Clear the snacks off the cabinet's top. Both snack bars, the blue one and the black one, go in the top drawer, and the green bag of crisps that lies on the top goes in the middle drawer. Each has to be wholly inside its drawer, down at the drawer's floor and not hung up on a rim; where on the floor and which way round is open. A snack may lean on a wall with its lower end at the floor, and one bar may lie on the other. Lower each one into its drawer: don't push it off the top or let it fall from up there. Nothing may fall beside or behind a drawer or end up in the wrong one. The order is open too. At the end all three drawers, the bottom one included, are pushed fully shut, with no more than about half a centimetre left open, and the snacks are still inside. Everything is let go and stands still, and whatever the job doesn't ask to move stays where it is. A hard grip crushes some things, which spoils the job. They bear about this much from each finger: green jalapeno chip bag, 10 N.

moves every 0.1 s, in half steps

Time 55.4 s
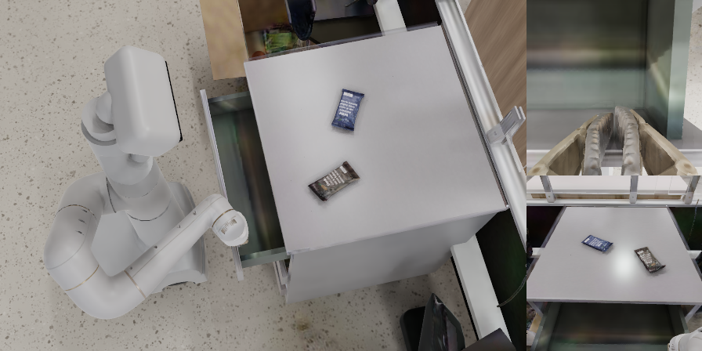C571 R481979364514599504480499598000e387891320

R459504488494500522500
R469502491497500507500
R460498492500500503500
R459498490
R461502491
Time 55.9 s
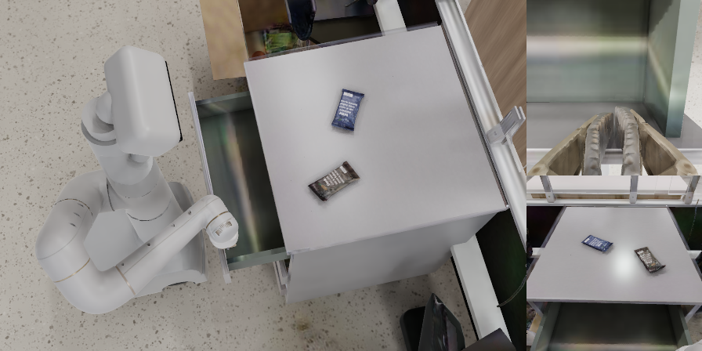C571 R472979361507600502479499598000e382888324

R492474499
R519442509
R536412519e517454540
R539398523e518446552
R525434511
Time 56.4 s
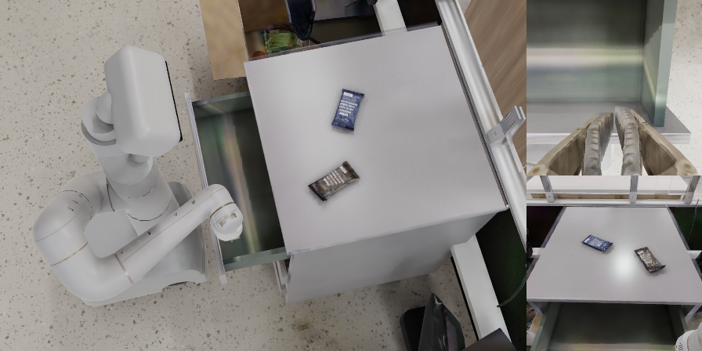C571 R476963364506600502480499598000e382881332

R510478503
hold
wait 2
R507454513500490497540
R515408524502480496540
R526392536503476493540e499462550
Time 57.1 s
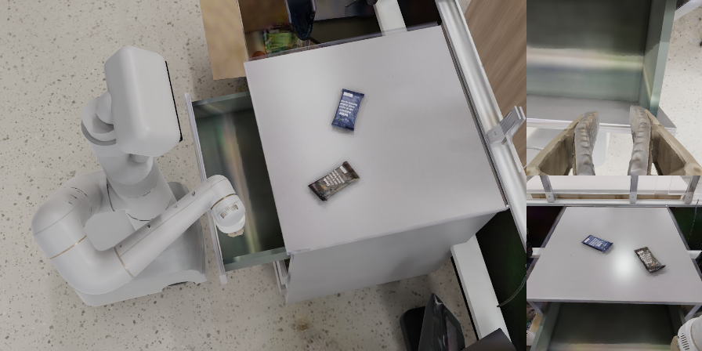C571 R478950367507600504470498595037e383878335

R532396541503476493540e507456554
R544404550500476493540
R551416560501472492536
R551442560503474493520e558482502
R549464554502480496508e558480505
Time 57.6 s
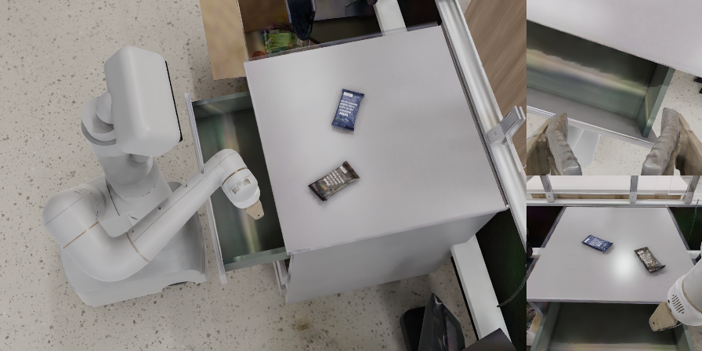C571 R490930380511599508449499586094e392872340

R546470550499482496500
R530480535500488497500
R533490535500490497500
R546494543502488496500e559494497
R550494555503482498500e569494500
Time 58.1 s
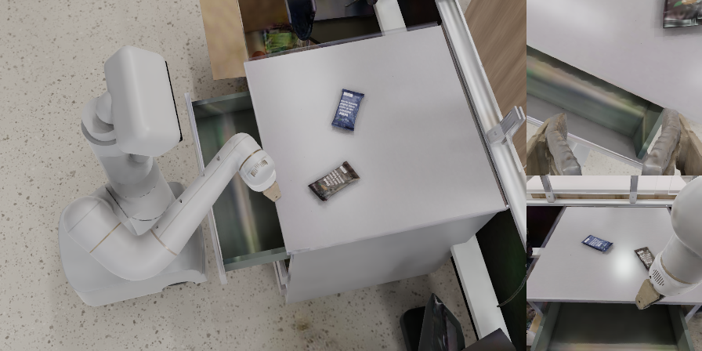C571 R500926391513599511439499579095e407871338

R533492535500488497500
R534496537500490497500
R546498543502488496500
R550500555503484498500e576502502
R533502535502490499500e544494510
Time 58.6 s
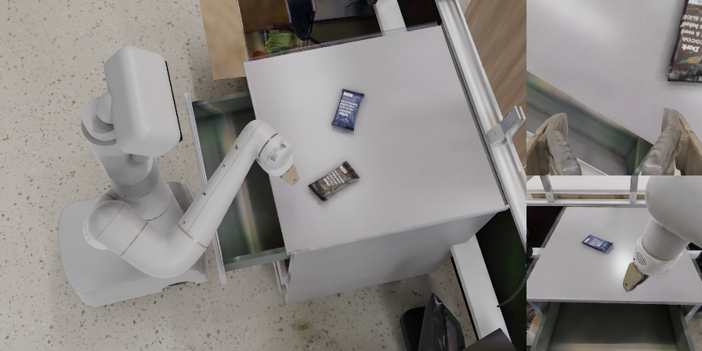C571 R511925402514598513431500572095e423871338

R534498537500490497500
R544496547500488497500
R550500555503484498500
R534502537502490499500e543498516
R535502534502490499500e541494520
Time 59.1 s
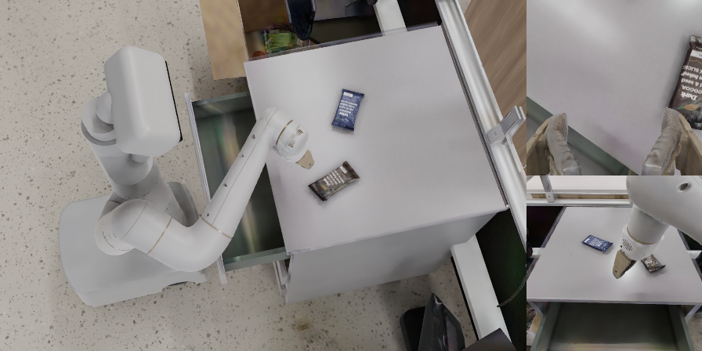C571 R521925412514598516424501565095e437873340

R544496544499486496500
R550498555502484496500
R533502538502490499500
R534502537502490499500
R546500543502488496500e549500531
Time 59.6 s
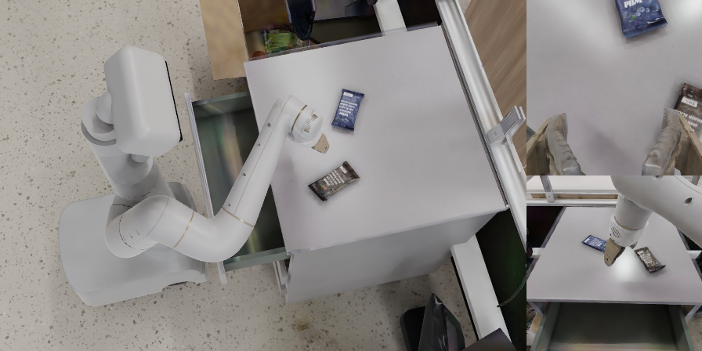C571 R531924423516597519417503556095e450875345

R551504554503486498500e557500538
R533498535500490497500
R533498538500490497500
R544500544500488497500
R550502555502484499500
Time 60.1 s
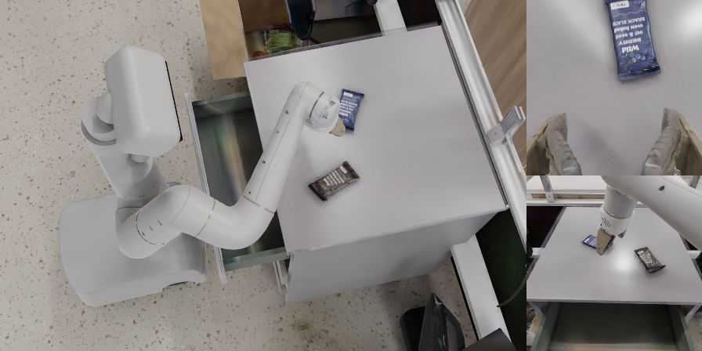C571 R542923434516596521411505546095e463876353

R534504537502490499500e533500533
R534506537502492499500e530496535
R543500543500488497500
R546502553502486499500
R534508537502492499500
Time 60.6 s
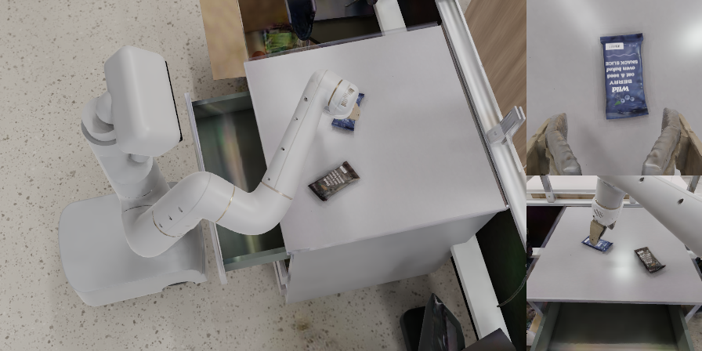C571 R552923444515596524407505537095e473879362

R526516528502496499500e520500525
R524522522500496500500e515498524
R518520522
R516516518500498500500
R513516515
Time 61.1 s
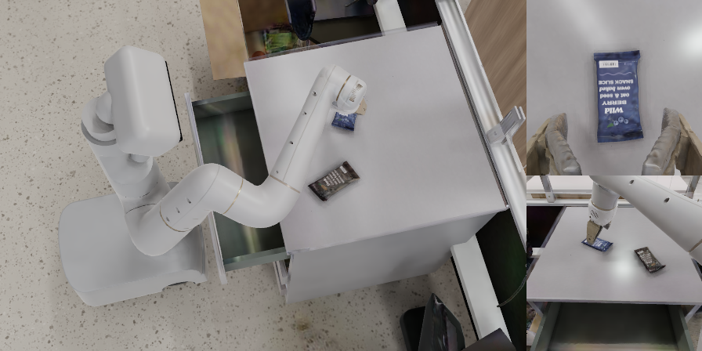C571 R557927449515596525406506535095e478879367

R511514512500498500500
R509510509
R509508509e500492510
R509508509e497488510
R506506508500498497500
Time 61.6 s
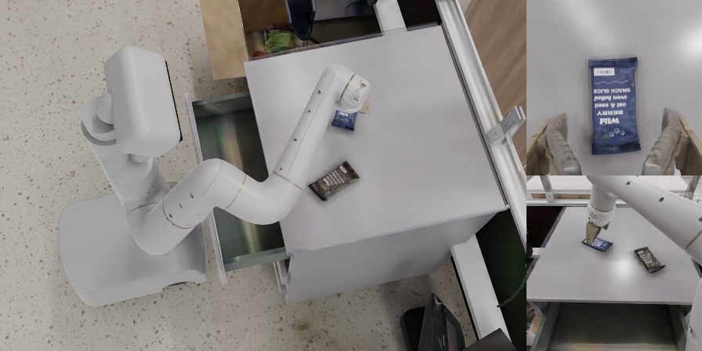C571 R559930452515596525406506534095e479879369

R505506506
R502504503
R503504500
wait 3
R501518502
R501530502
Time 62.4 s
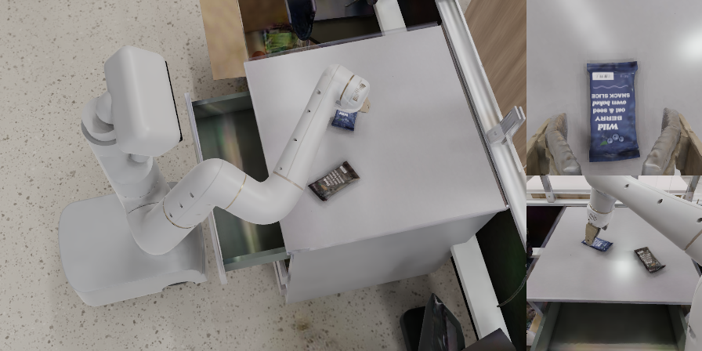C571 R560932453516595526406507533095e480879369

R499532498
R499518498
R499514498
R499516498
R499518498
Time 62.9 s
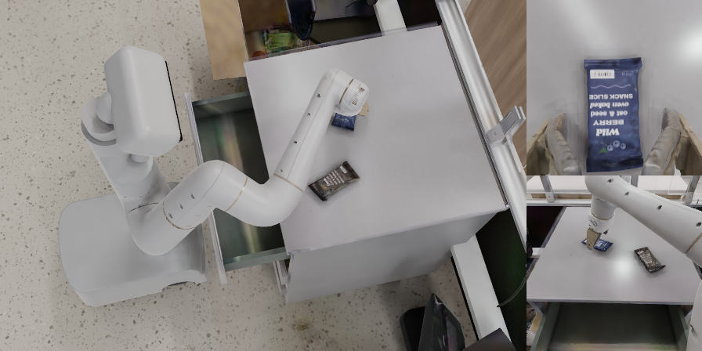C571 R560937452516595526406507533095e480880368

R498514501
R498512501e498494504
R497512500e497494502
R499510498
R500506500
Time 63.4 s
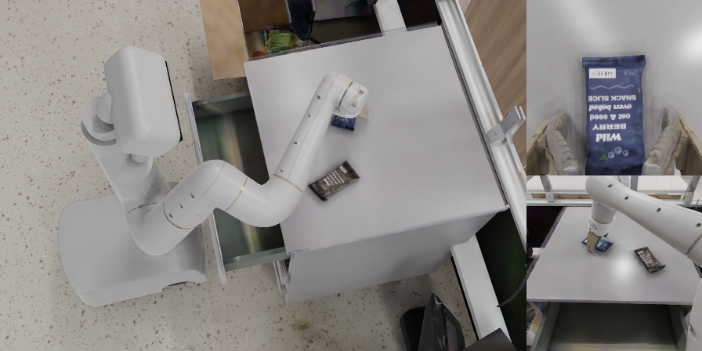C571 R560940452515595526406506533095e480880368

hold
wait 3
R499500498500500500492
R500500500500500500492
R498500501500500500484
R498500501500500500484
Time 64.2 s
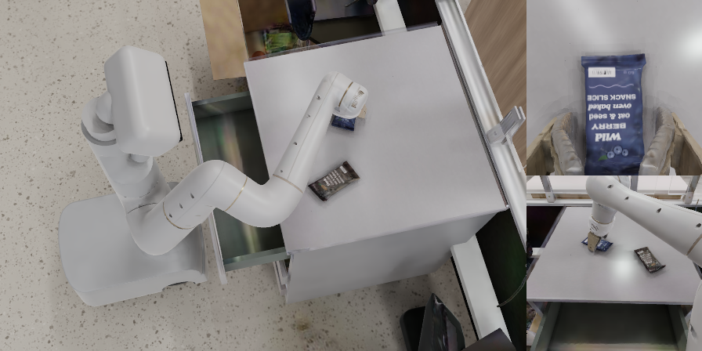C571 R560941452515595525406506533079e480880368

R498500501500500500484
R500500500500500500484
R500500500500500500484
R500500500500500500484
R500500500500500500484
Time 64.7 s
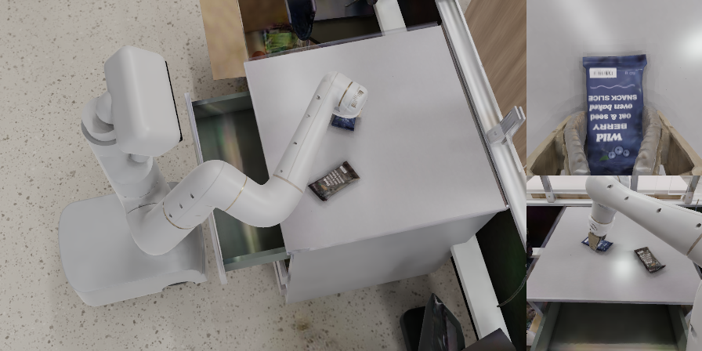C571 R560940452515595526406506533054e480880368

R500500500500500500484
R500500500500500500484
R500500500500500500492
R500500500500500500492
R500500500500500500492
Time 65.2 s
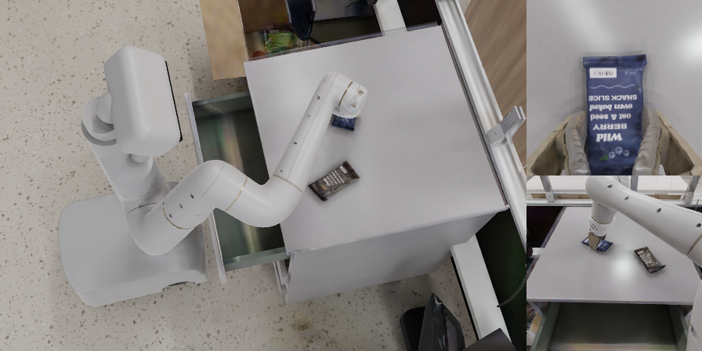C571 R560940452515595526406506533053e480880368

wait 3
R499482498
R499464498
R494444495
R486434491
R490456493
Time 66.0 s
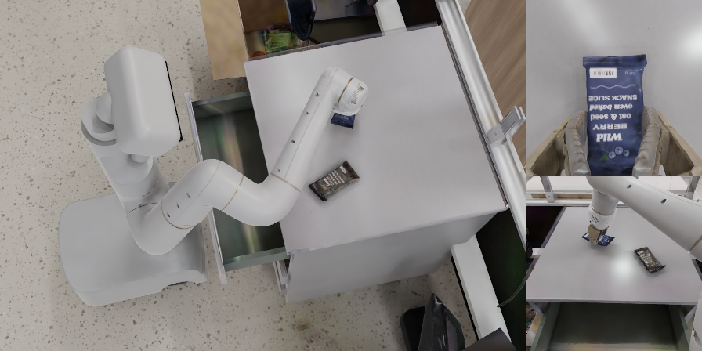C571 R558931450515596525406506533053e477878368

R497482500
R500496503
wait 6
R475498483500504500490
R450498465500510500490
R442496453500512500490
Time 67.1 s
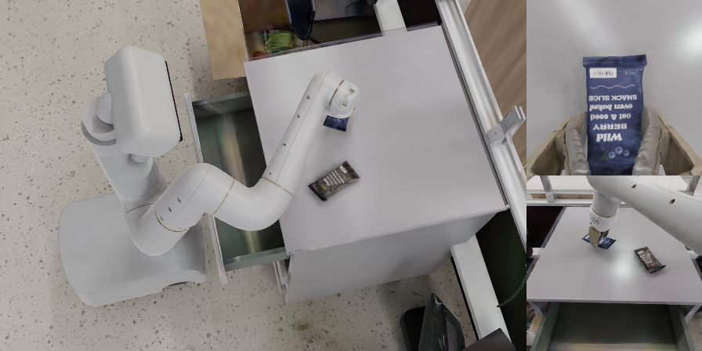C571 R552930446516596525407506537053e471875364

R464494471499508498490
R463496473499508498490
R448498466500510500490
R440496455500512500490
R464496474500508497490
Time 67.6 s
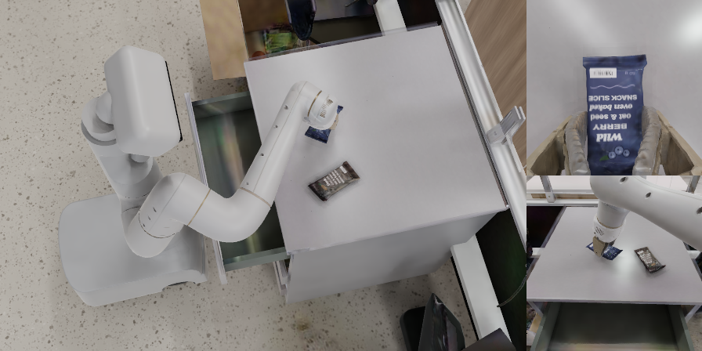C571 R540930438518596523411506545053e458870356

R464496474499508498490
R450498465500510500490
R440496455500512500490
R464496471499508498490
R464496474500508497490
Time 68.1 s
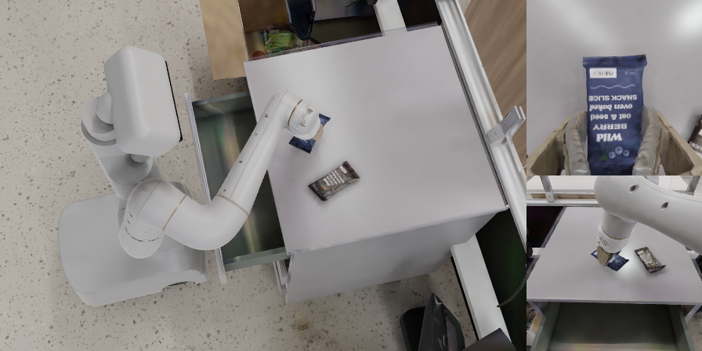C571 R529930431520596521415506552053e444866351

R448500466502510499490
R439496453500512500490
R466496473499508498490
R464496474499508498490
R448500466500510500490
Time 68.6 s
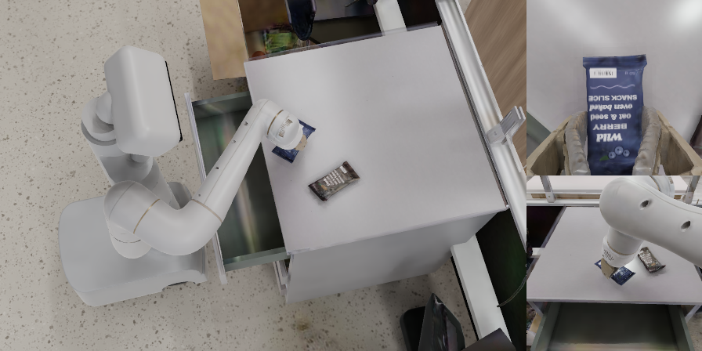C571 R518930422521596520419506558053e428863348

R440496455499514498490
R464496474499508498490
R464498474499508498490
R450502465500510500490
R440498455499512498490
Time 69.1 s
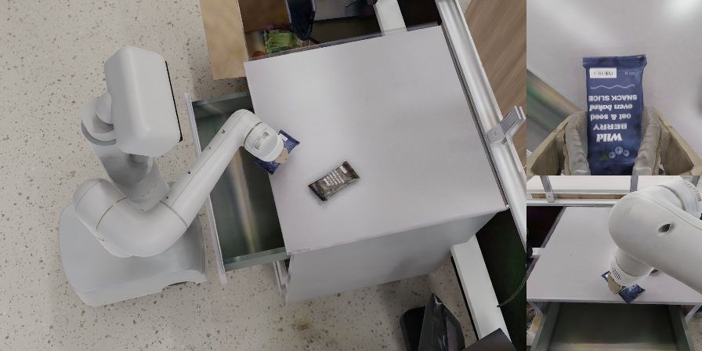C571 R505930414523596518425506565053e409860349

R464496474499508498490
R464496474499508498490
R450500465500510500490
R440498455499514498490
R466498473499508498490
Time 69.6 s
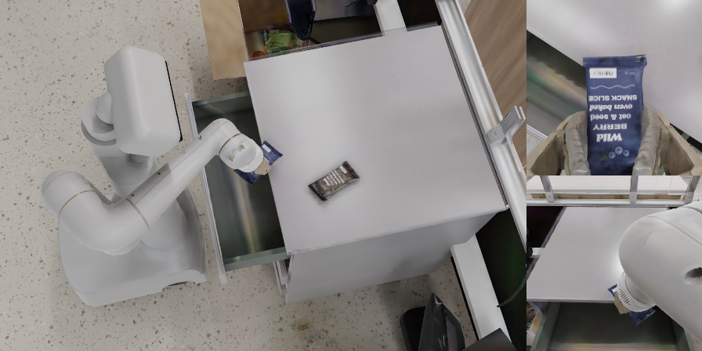C571 R494929406524596516430506571053e389859354

R466500470499508498490
R450506465500512500490
R442504453499516498490
R449524463499512498490
R454544471499512498490
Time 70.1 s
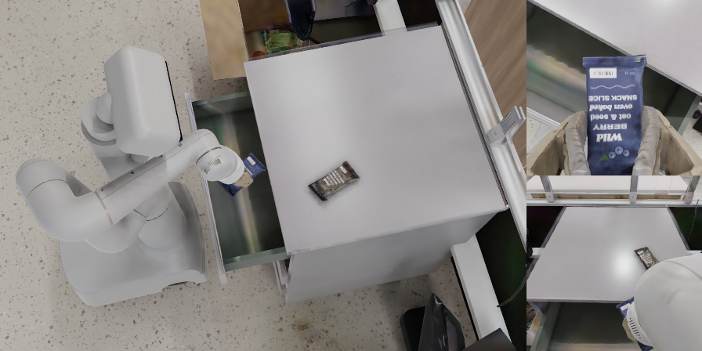C571 R482933398526595514437505577053e373860361

R458550476497510500490e442506547
R476556490497506500490e473502534
R492568506
R498574511
R501574512
